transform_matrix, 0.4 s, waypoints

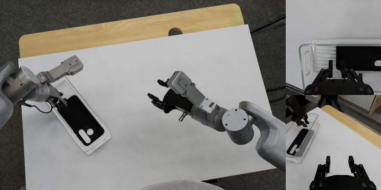R 403 -65 185, 61 61 -50, 71 -70 0, 40. L 466 226 56, 12 -21 -97, -87 -50 0, 16. Camera 132 23 1124, 27 -4 -96, -16 -99 0
right matrix: 0.347 0.711 0.612 0.403 0.356 -0.704 0.615 -0.065 0.867 0.005 -0.498 0.185; gripper: 0.040
left matrix: 0.483 -0.868 0.120 0.466 -0.842 -0.497 -0.209 0.226 0.241 0.000 -0.971 0.056; gripper: 0.016

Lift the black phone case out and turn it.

right matrix: 0.347 0.710 0.612 0.403 0.358 -0.704 0.614 -0.065 0.867 0.006 -0.499 0.185; gripper: 0.041
left matrix: 0.484 -0.868 0.114 0.464 -0.842 -0.497 -0.208 0.226 0.237 0.004 -0.971 0.021; gripper: 0.017
